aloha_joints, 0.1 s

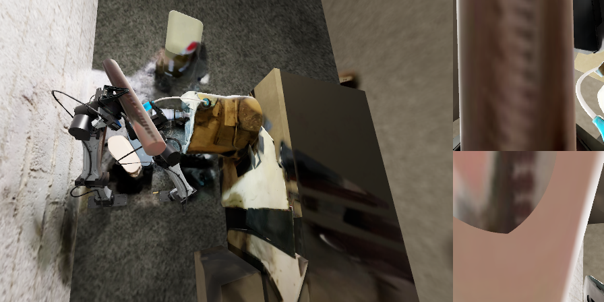R joints 33 88 117 24 -8 -11, 275 6 752, 42 44 79, 47 -86 22, 87. L joints -4 109 138 39 54 6, 341 32 704, 16 -83 54, -24 -56 -79, 55. Camera 13 -28 1336, 21 -40 -89, -8 -92 39
[-0.070, 1.896, 2.404, 0.680, 0.951, 0.106, 0.56, 0.575, 1.539, 2.048, 0.421, -0.142, -0.190, 0.88]

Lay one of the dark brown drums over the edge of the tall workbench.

[-0.070, 1.896, 2.404, 0.680, 0.951, 0.106, 0.15, 0.584, 1.545, 2.047, 0.409, -0.139, -0.191, 0.88]
